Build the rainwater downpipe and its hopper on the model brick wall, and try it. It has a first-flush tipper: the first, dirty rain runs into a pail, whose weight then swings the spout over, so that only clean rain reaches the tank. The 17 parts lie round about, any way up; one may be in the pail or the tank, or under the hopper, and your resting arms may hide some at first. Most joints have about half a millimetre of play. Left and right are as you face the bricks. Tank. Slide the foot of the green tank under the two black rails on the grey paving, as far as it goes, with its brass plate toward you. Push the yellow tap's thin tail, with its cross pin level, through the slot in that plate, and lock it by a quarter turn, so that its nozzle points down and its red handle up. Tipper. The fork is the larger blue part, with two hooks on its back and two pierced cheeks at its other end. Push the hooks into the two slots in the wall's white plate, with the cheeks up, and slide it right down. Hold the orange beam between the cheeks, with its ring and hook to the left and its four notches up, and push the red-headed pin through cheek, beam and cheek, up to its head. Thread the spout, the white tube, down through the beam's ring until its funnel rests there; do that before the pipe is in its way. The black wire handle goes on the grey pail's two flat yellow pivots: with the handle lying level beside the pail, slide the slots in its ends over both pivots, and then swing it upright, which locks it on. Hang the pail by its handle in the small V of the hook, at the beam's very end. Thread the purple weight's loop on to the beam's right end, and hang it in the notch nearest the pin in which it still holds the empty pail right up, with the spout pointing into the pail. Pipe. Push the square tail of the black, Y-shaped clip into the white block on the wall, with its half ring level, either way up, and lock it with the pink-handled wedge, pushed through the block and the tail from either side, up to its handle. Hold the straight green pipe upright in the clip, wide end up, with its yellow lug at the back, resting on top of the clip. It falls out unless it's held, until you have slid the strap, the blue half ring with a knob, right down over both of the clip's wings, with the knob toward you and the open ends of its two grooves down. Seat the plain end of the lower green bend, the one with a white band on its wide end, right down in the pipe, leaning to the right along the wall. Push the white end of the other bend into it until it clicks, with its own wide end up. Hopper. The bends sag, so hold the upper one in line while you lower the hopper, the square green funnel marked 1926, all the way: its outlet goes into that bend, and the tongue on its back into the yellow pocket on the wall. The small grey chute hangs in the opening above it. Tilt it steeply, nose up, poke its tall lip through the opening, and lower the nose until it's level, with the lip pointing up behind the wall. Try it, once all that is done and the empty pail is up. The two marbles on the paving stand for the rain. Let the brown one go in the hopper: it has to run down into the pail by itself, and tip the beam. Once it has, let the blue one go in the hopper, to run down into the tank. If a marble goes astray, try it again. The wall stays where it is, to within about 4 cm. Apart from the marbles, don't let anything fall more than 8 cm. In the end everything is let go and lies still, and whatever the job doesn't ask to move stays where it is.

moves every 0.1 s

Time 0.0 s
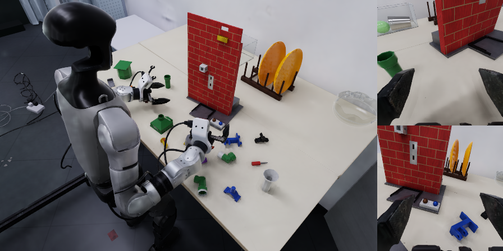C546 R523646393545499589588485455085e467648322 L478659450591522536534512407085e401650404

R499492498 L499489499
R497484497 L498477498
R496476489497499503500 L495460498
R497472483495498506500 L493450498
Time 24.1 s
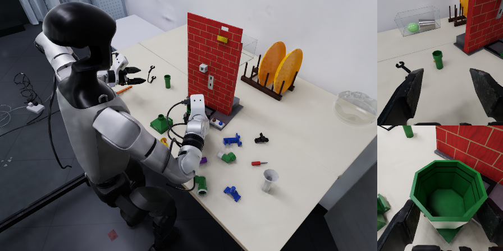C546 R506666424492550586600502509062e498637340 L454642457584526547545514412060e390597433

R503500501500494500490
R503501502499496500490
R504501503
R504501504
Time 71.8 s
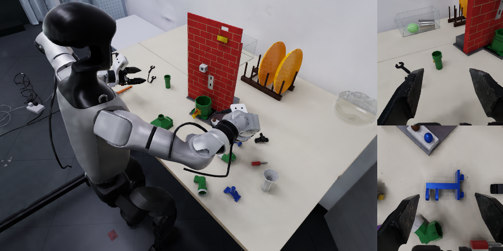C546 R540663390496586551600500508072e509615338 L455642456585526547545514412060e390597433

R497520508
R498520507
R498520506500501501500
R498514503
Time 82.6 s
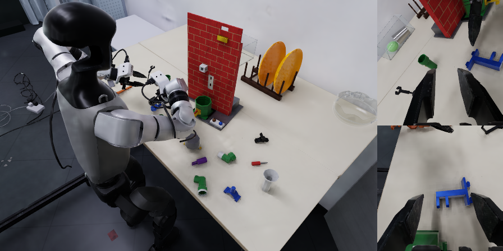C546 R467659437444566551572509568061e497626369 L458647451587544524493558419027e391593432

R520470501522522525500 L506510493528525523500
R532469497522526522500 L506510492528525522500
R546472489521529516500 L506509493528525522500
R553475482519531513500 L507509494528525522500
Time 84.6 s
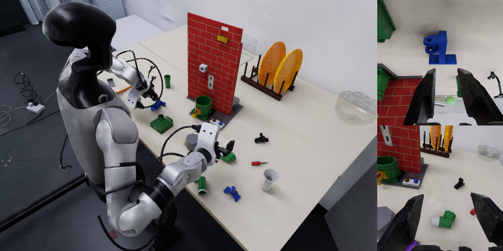C546 R528644374557524579582487445061e470632304 L465661439531587538423500564027e412612443

R500499497 L504497501
R499501498 L505497500
R498501498 L504497500
R498501498 L503498500
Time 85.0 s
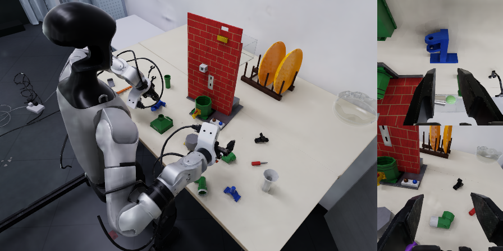C546 R529643373557524578582486444061e470632304 L466661439532587538423500564027e412613443

R498501499 L502498500
L501499500
L501499500
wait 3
L502506502
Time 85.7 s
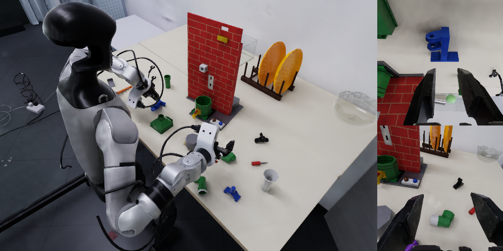C546 R528643373557525578582485444061e469632303 L466661439533586539423501564027e412613443

L504512504
L505517505
L504519505
L505518505
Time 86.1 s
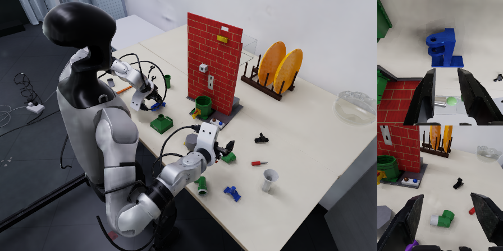C546 R528643373557525578582485445061e469632303 L469666441533586539423501564027e414615443

L504517506
L502512504
L499507502
L498503500500501500473
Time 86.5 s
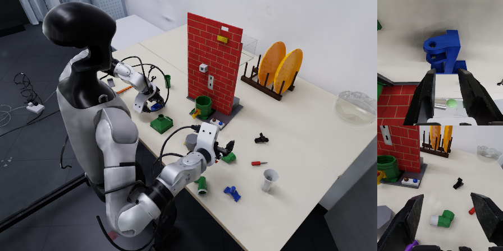C546 R528643373557525578582485445061e469632303 L470669442533586539423501564020e415617443

L498503499500501500473
L498502499500501500487
L498502499500500500491
L498502498500500501491
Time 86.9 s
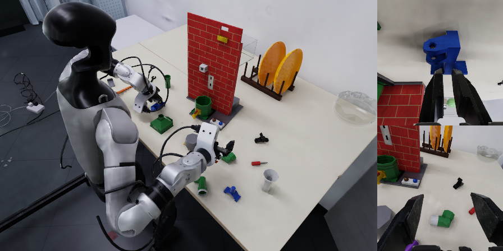C546 R528643373557525578582485445061e469632303 L470669443534585539423501564010e415617443

L498502499499500501491
L498502498
L499502498
L499501499
L499501499
L499493499
L499485499
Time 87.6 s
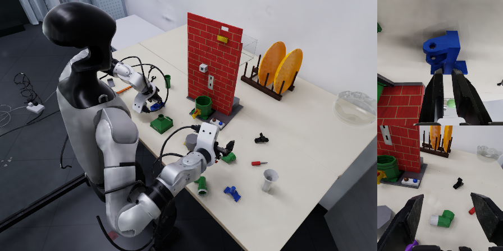C546 R528643373557525578582485445061e469632303 L469668442532587538424500565010e415616443

L500479500
L504474502501500497491
L504481502502500497491
L505489502
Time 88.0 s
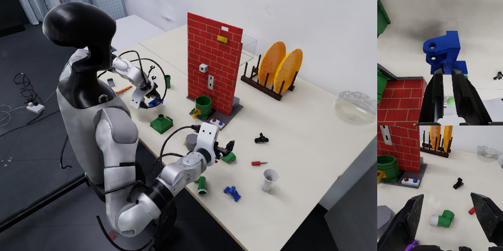C546 R528643373557525578582485445061e469632303 L468663441532587538424500565010e414613443

L505493503
L505493503
L505493503
L505493503
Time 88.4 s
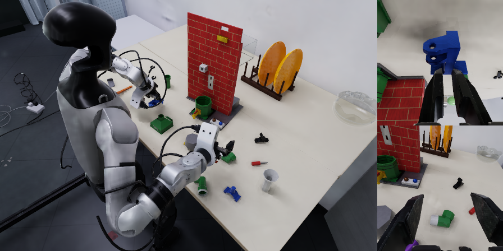C546 R528643373557525578582485445061e469632303 L469663442533587538424500565010e414613443

L504495503
L503497502
L502498501
L501499501
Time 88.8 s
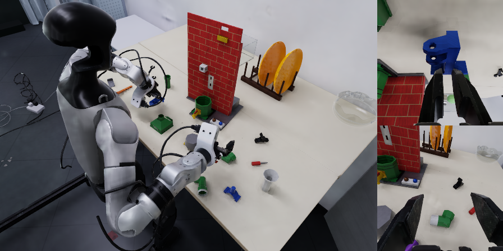C546 R528643373557525578582485445061e469632303 L469662442534586539424501565010e414613443

hold
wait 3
L506492494494500495491
L511483487489500491491
L520471476481501483491
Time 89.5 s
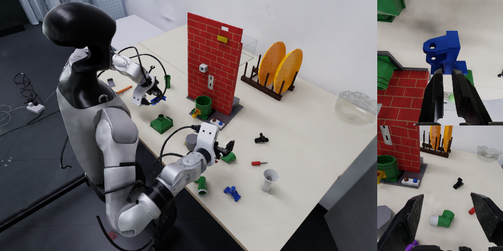C546 R528643373557525578582485445061e469632303 L472658440540586533424511564010e413612443

L527464469476502477491
L534460466474505471491
L537461465475507469491
L539463471477507466491
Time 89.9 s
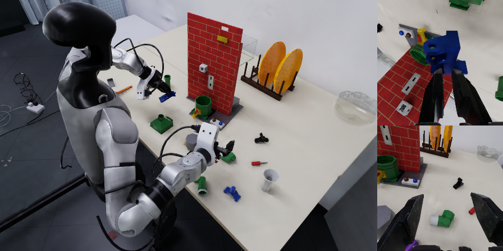C546 R528643373557525578582485445061e469632303 L484645429569572506439553559010e410611443

L540464477479506464491
L541469488479503462491
L541472500480499462491
L541485512478495466491
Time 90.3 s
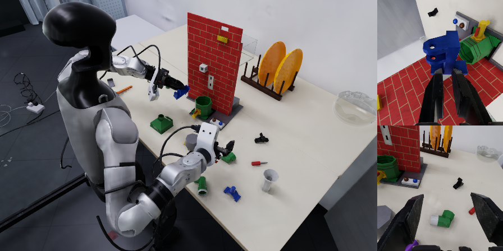C546 R528643373557525578582485445061e469632303 L496637423591539489469584544010e410617442

L541494519475493469491
L537506522473493478491
L533513521472496485491
L524512517479499492491
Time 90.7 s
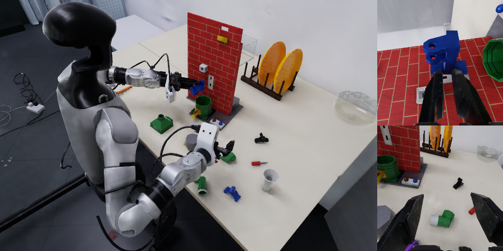C546 R528643373557525578582485445061e469632303 L512637430599504489497600510010e420629438

L518508516486499495491
L512504514493500498491
L511503511496501499491
L506501507
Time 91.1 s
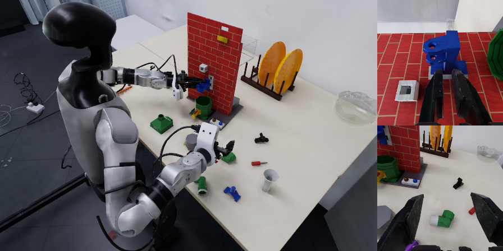C546 R528643373557525578582485445061e469632303 L516640435599501490500600502010e426630437

L502500501
L500498498
L501496498
L501496498
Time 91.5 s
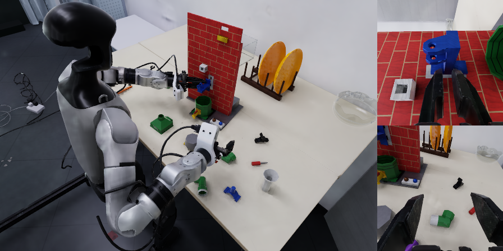C546 R528643373557525578582485445061e469632303 L517640436599501490499600501010e427630437

L500497498
L500497498
L500498499
hold
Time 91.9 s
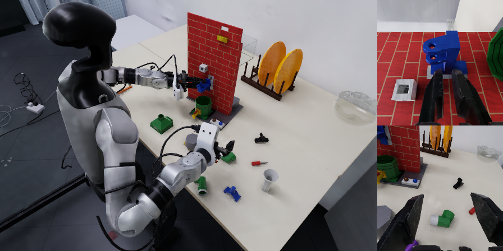C546 R528643373557525578582485445061e469632303 L517640435599500489500600500010e427629437

hold
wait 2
L502499501
L503498503
L503499503
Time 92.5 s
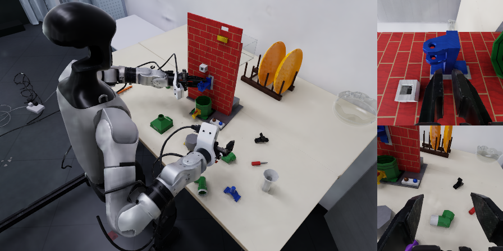C546 R528643373557525578582485445061e469632303 L517638436599499489501600501010e427629437

L501502502
hold
hold
hold
hold
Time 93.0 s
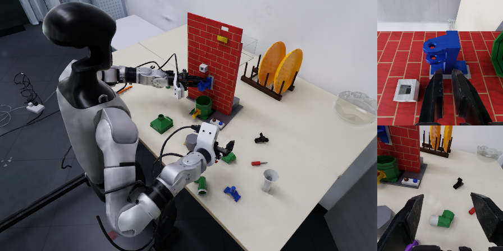C546 R528643373557525578582485445061e469632303 L517639436599500489500600501010e428629437

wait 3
L500500499
hold
hold
L500500499
L501500500
L501500501500500499491
L501500502
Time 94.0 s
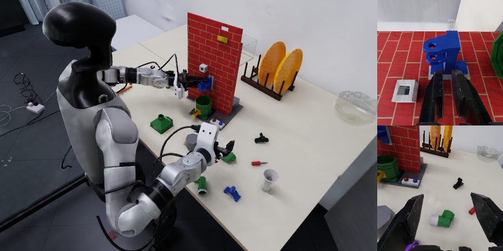C546 R528643373557525578582485445061e469632303 L518639436599500489500600500010e428629437

L501500503
L502500502
L502499502
L502499502
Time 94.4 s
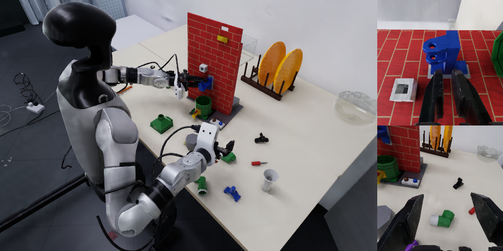C546 R528643373557525578582485445061e469632303 L518639437599499489501600500010e428629436

L501499503
L502499503
L502499503
L502499504
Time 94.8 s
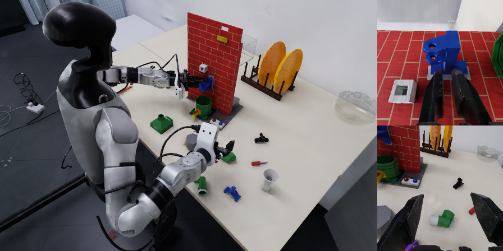C546 R528643373557525578582485445061e469632303 L518639436599499488501600499010e429629436

L502499505
L503499506
L500500500500500500491
L500500500
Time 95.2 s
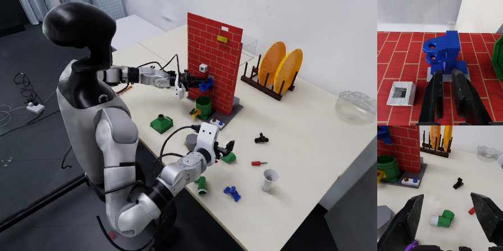C546 R528643373557525578582485445061e469632303 L519639436599499487501600499010e430629436

hold
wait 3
L499500501
L497500501
L496500501501499500491
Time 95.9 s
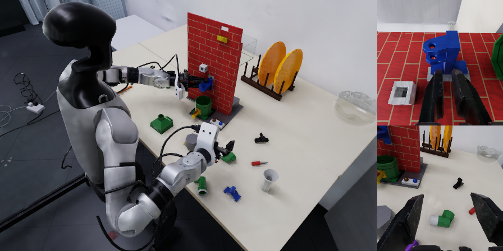C546 R528643373557525578582485445061e469632303 L518639436599499487501600499010e429629436

L496499501
L497498501501498500491
L498499501
hold
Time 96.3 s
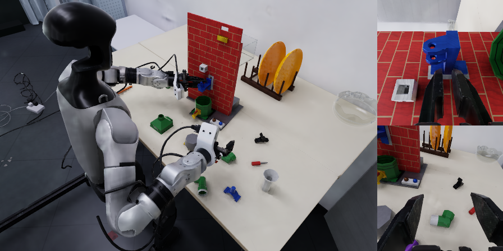C546 R528643373557525578582485445061e469632303 L517639436599499489501600500010e428629437

hold
hold
hold
hold
hold
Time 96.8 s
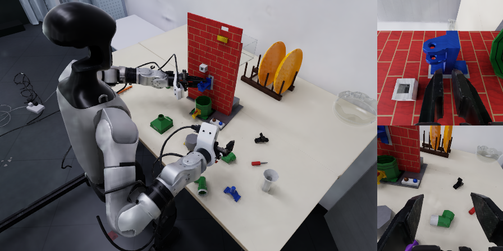C546 R528643373557525578582485445061e469632303 L517639436599499489501600500010e427629437

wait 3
L500499500
L501500501
L501500502
L502500502
L503498501
L503498501
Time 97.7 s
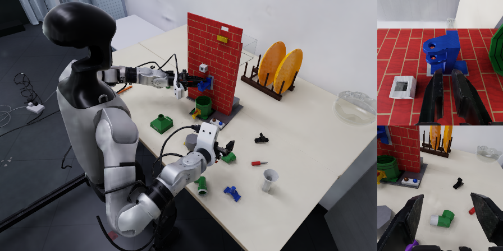C546 R528643373557525578582485445061e469632303 L517640437599500489500600501010e428629437

L503498501
L503498502
L504498503
L504498504
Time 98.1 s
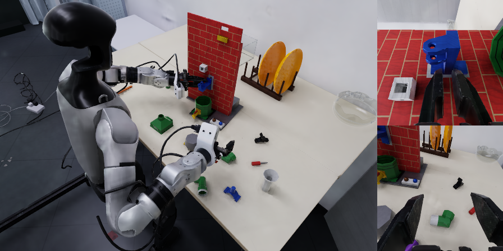C546 R528643373557525578582485445061e469632303 L518639437599500488500600500010e429629437

L504498505
L503500504
L503500503
L502500503
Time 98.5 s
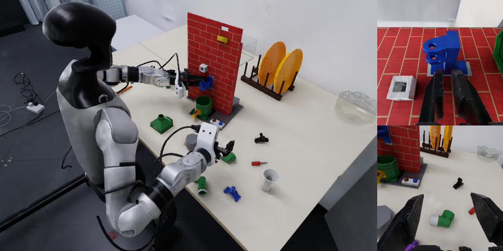C546 R528643373557525578582485445061e469632303 L519639438599499489501600500010e430628436

L502499503
L502500503
L502500502
L502500502
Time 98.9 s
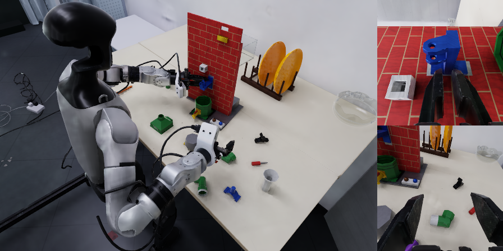C546 R528643373557525578582485445061e469632303 L519639438599499489501600500010e430628436

L501499502
hold
hold
hold
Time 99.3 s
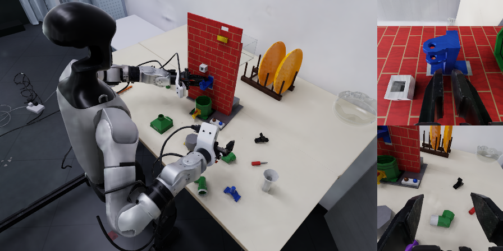C546 R528643373557525578582485445061e469632303 L519639439599499489501600501010e430628436

L500501501
L500503501499500501491
L500505501
L499507501499499502491
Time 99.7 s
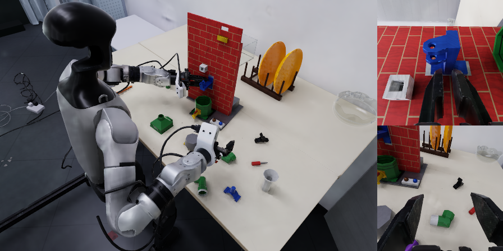C546 R528643373557525578582485445061e469632303 L519640439599499488501600500010e431628436

L499509501
L498510501500499503491
L499507501501499502491
L500503501501499500491
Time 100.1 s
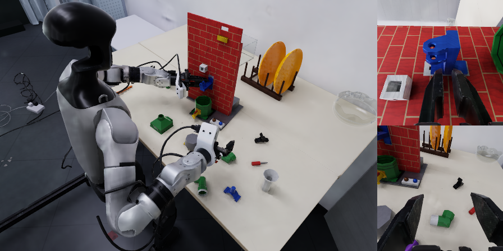C546 R528643373557525578582485445061e469632303 L519640438599500488500600500010e431628436

L500501502
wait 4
L499502501
L499503501499499502491
L498506501
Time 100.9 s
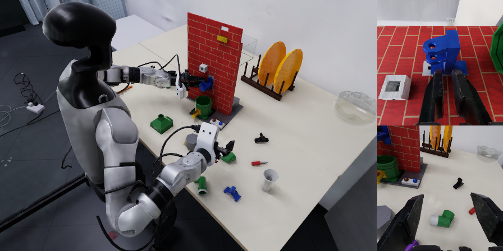C546 R528643373557525578582485445061e469632303 L519641439599500489500600500010e431628436

L498508500499500503491
L498508501500500503491
L498510501500500504491
L498506500500500502491
L499502499500500501491
L500500499500500500491
L500500501501500499491
